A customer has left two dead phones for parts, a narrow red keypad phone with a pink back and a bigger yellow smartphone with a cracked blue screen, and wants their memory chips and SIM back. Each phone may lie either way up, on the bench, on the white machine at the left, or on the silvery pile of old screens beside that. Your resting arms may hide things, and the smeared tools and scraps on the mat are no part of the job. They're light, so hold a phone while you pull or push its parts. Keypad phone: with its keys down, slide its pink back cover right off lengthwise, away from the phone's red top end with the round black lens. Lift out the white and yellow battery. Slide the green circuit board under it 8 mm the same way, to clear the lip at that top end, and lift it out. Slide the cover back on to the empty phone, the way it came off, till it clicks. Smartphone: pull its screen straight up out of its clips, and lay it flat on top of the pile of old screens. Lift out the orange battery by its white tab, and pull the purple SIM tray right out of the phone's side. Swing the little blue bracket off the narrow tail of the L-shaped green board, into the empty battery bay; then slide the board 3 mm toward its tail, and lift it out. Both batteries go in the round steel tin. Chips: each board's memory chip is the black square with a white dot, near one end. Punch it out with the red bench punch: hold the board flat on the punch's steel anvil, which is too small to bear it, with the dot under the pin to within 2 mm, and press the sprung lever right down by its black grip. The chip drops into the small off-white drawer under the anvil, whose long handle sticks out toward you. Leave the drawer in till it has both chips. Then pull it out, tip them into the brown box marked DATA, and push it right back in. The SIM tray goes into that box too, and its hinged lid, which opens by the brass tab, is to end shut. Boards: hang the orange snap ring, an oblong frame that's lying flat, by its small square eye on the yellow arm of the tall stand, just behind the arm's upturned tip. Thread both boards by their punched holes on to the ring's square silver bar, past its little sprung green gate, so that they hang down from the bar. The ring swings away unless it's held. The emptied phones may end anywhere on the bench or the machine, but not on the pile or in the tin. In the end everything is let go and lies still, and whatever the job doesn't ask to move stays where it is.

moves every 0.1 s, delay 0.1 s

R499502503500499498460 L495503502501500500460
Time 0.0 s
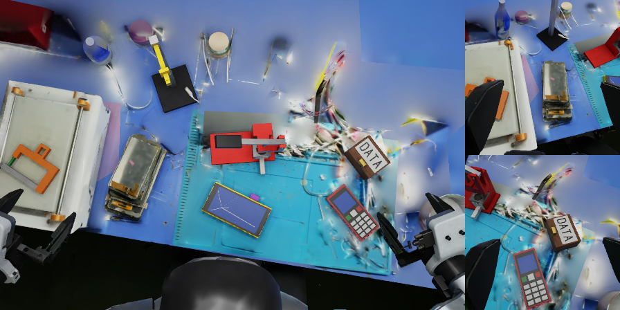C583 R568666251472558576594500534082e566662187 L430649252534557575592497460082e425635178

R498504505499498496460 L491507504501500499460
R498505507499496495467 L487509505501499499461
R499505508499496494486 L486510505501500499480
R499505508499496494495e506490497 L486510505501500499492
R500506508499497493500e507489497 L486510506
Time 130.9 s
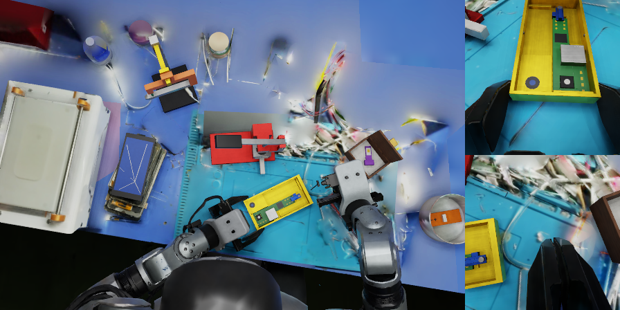C583 R549705264485581557596498528000e560672200 L511716248579549538544499410068e438678205

R484502488500496501500
R484503487499496501500
R483502489500496501500
R483502489500495501500
R485503489500496501500
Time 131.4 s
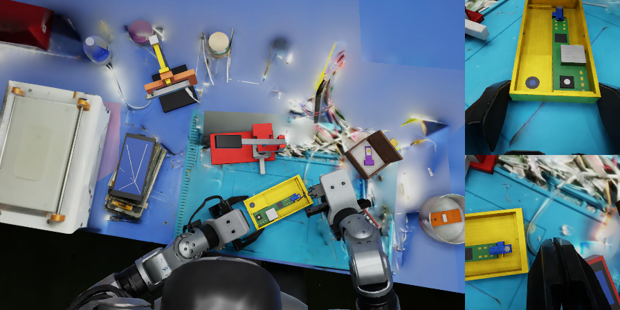C583 R542706260482581556594499533000e559672197 L511716248579549538544499410068e438678205

R486501491501496500500
R489501493e504496495
R490500493501497500500e506495495
R487501491500497503500
R488501491500497503500
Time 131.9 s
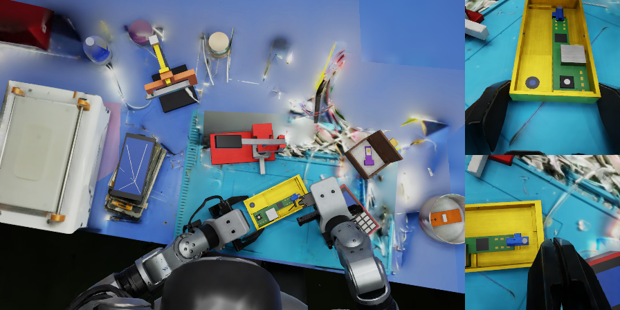C583 R539706257481580556593497536000e559671194 L511716248579549538544499410068e438678205

R489500492500497502500
R489500493500497502500
R490500493
R491500493
R492500493500498501500e506494497
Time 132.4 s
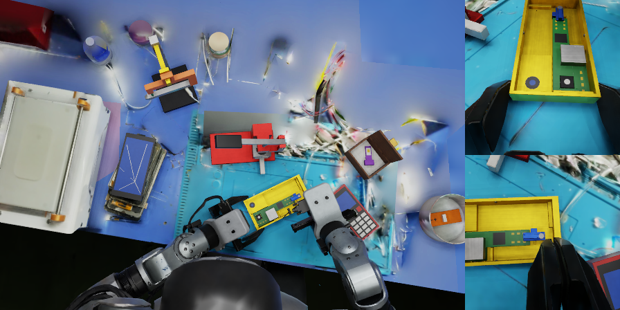C583 R536706255478580556592498539000e559670191 L511716248579549538544499410068e438678205

R493500494e508493498
R491501493499498502500
R491502493499499503500
R493502493
R493501494
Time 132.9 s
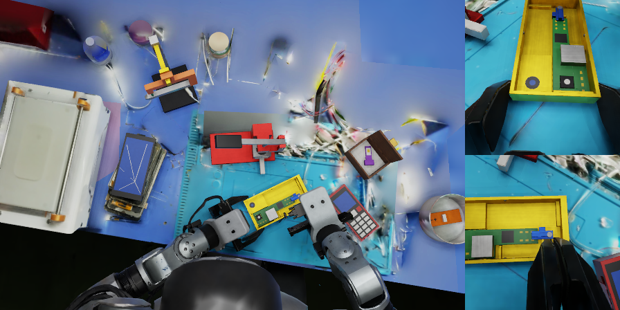C583 R534707253477579556592498540000e561668191 L511716248579549538544499410068e438678205

R494500495499498501500
R494500494e506494499
R494501493e507493499
R492501493
R492502493499499502500
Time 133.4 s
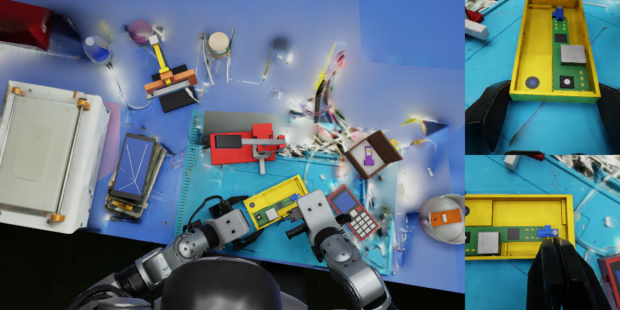C583 R533706252476579557591498541000e562667190 L511716248579549538544499410068e438678205

R493502493
R494501494
R497500497
R498500498e503497500
R498500498
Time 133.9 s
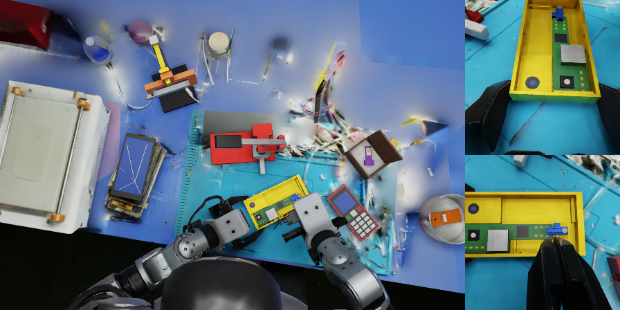C583 R532706251476579557591498542000e563667189 L511716248579549538544499410068e438678205

R497501496
R497502496
R497501496
R498502496
R497502496
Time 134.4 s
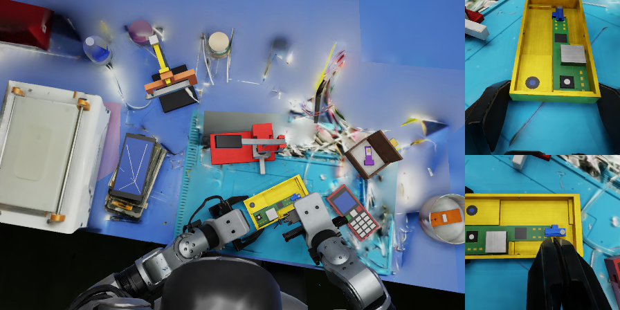C583 R532706251476579557591498542000e563666190 L511716248579549538544499410068e438678205

R498501496
R498501496
R498501496
R498501497
R498501497
R498501496
R498501497
R498501497
R498501497
R498501497
R498501497
R498501497
R498501497
R499501498
R499501498
R499501498
R499500498
R498506500
R498512501
R498516501500500499500
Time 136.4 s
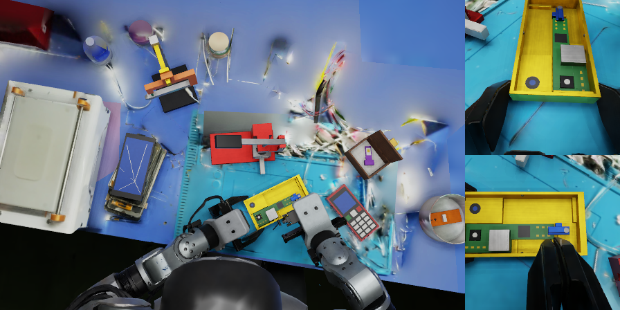C583 R531708251475579556591499542000e563666190 L511716248579549538544499410068e438678205

R498515502
R498509502
R499509501
R499509501
R499509500
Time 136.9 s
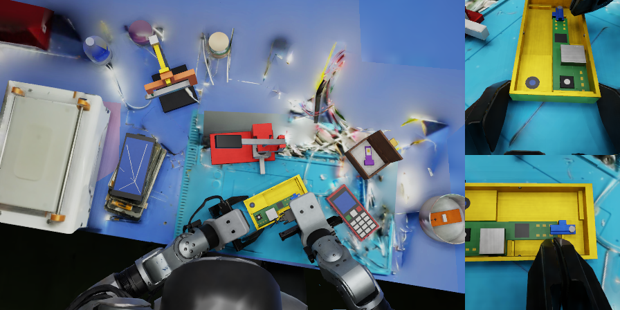C583 R531713252476579556591498542000e563667190 L511716248579549538544499410068e438678205

R499505499
R499502500
R497501501
R495501503
R494501503
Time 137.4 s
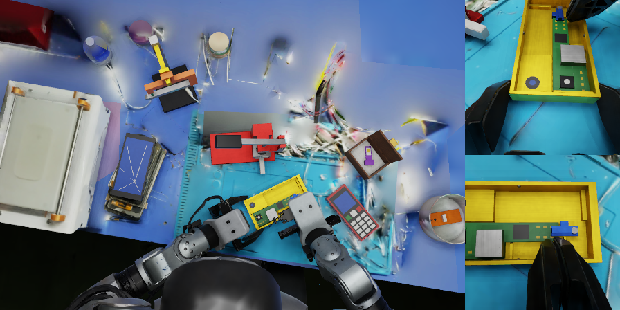C583 R530714252476579557591498542000e563667190 L511716248579549538544499410068e438678205

R496502503e501503509
R497502503e502502509
R496502503
R496500503
R497500503
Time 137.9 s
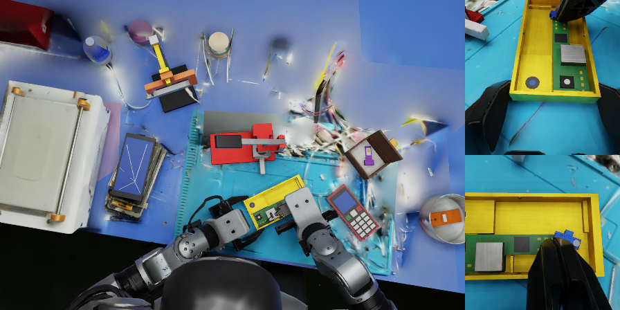C583 R529714254476579557591497542000e563668193 L511716248579549538544499410068e438678205

R499501502
R500501503
R501501504
R501500504
R501500504
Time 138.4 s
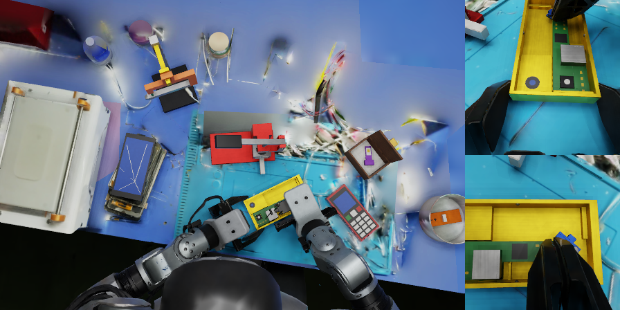C583 R529714256476579557591497542000e562669195 L511716248579549538544499410068e438678205

R502500503
R503500504
R503500504
R503499504
R502499503
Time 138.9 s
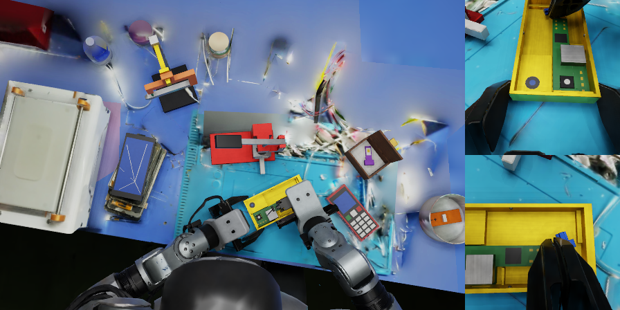C583 R530714257476579556591498542000e563669196 L511716248579549538544499410068e438678205

R502499502
hold
hold
hold
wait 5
R500490499500498498500
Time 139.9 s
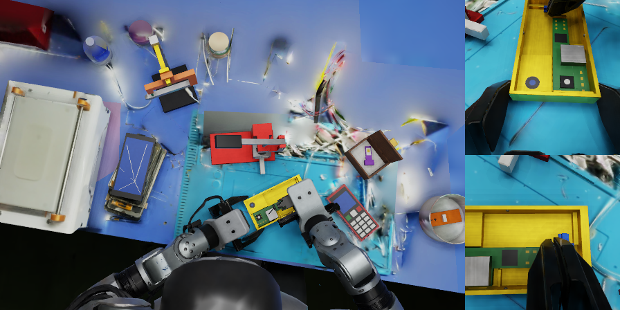C583 R530714258476579556591498542000e564668197 L511716248579549538544499410068e438678205

R499480499499495498500
R498482498499488497500
R497490497498482496500
R497498495498478495500
R493500495498477496500
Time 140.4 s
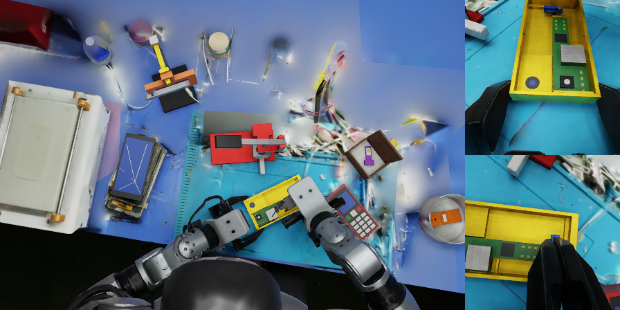C583 R530709257471582549581494558000e568665202 L511716248579549538544499410068e438678205

R495501496498477496534
R495501497497478496534
R497501497497478496525
R497501496498478496507
R498501496498478495500
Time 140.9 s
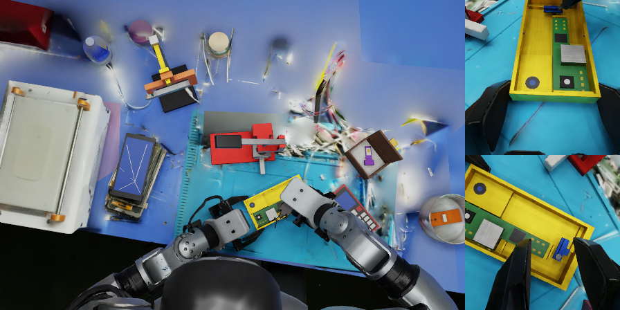C583 R529709256462586535556492582033e574656210 L511716248579549538544499410068e438678205

R497501497498477495500
R497501497498477495500
R499502496498477495500
R499501496498477495500
R500501497498477495500
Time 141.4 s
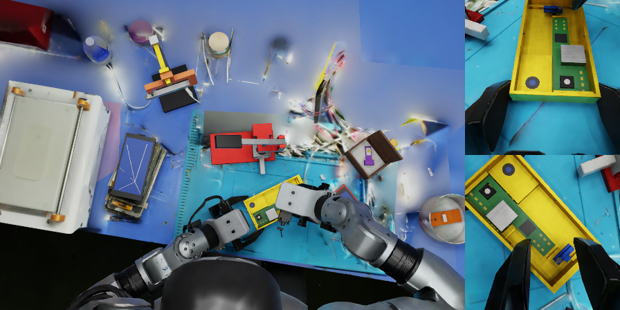C583 R527708255459589519528492596033e575651217 L511716248579549538544499410068e438678205

R500501497498477494500
R501501498498477494500
R501501498499477494500
R502501498499477494500
R501501498499477494500
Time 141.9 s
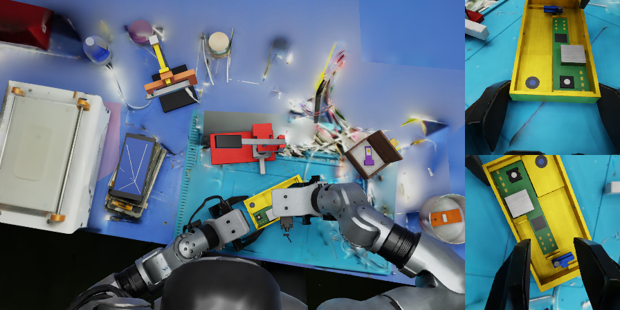C583 R527708253462593501490495599033e574648224 L511716248579549538544499410068e438678205

R501501499499477494500
R500501499498477495500
R500500499498477495500
R500500500499485496500
R501500501501493498500
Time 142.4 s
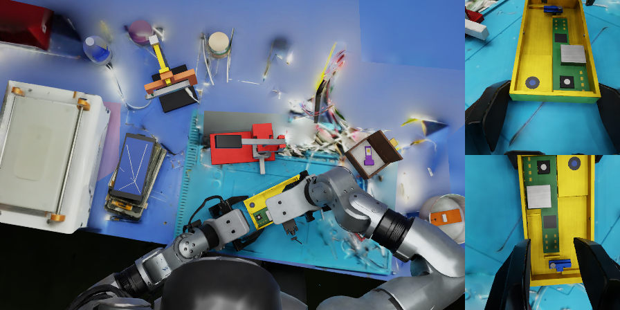C583 R526708252471595486459500591033e572647229 L511716248579549538544499410068e438678205

R501500502
R500499503
R500499503
R500499503
R500499504
R500499504
R500499504
R500499504
R500499504
R500499503
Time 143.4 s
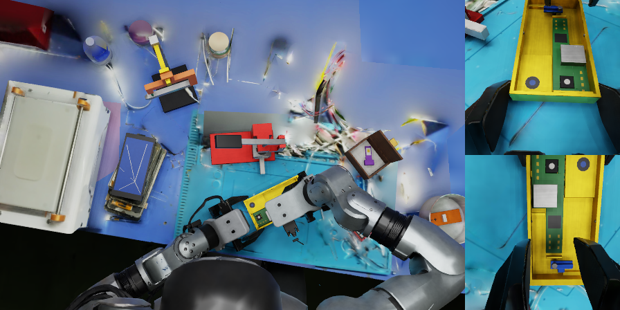C583 R526708252472595486457501590033e572648229 L511716248579549538544499410068e438678205

R500499503
R500499503
R500499502
R500499503
R500499502
R500499502
R500499502
R500499503
R500499502
R500499502
R500499502
R500499502
hold
R500502502500500499495
R500505502501500499495
R500508502
R500508500
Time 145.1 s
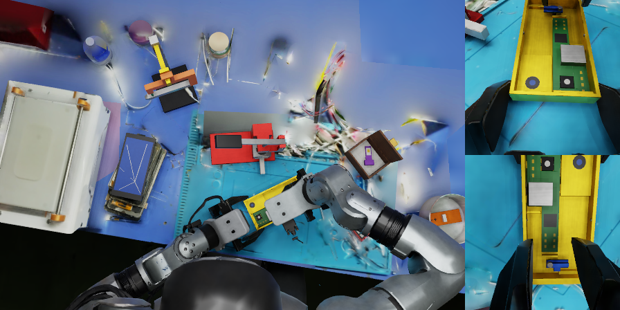C583 R526709253472595488457499590029e571648230 L511716248579549538544499410068e438678205

R500508499
R500507498
R499507498
R499507498500500499500
R499507498
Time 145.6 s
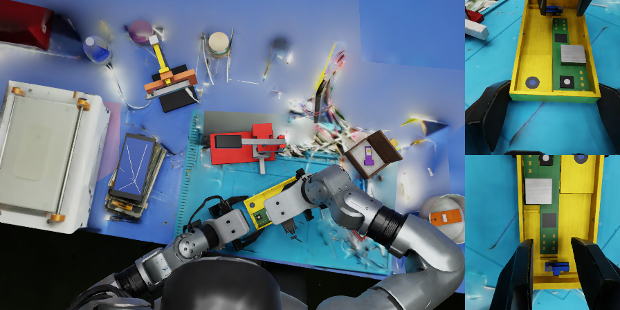C583 R526712253472595488457499590029e571649230 L511716248579549538544499410068e438678205

R500505498
R500505498
R501505499
R500506498
R500506498
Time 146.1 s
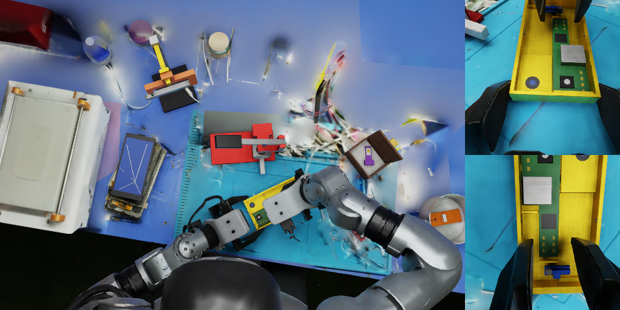C583 R526713254473596489458499591029e570650230 L511716248579549538544499410068e438678205

R499506497
R500506498
R499507498
R500506498
R499504497
